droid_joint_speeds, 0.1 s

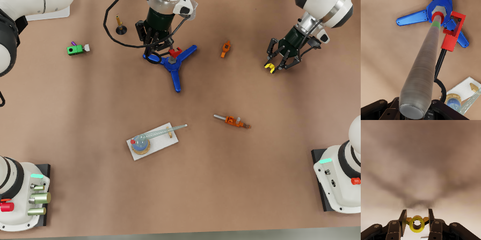R joints -5 31 9 -128 39 123 24, 395 -369 18, -42 55 -72, -79 -61 -1, 38. L joints -30 37 -30 -81 17 87 -26, 377 83 201, -27 36 -89, -56 -81 -16, 9. Camera -185 -6 1067, 34 0 -94, -5 -100 -2

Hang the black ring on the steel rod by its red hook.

[0.00, 0.00, -0.01, 0.01, -0.01, -0.01, 0.00, 1.00, 0.00, 0.00, 0.00, 0.00, 0.00, 0.00, 0.00, 1.00]
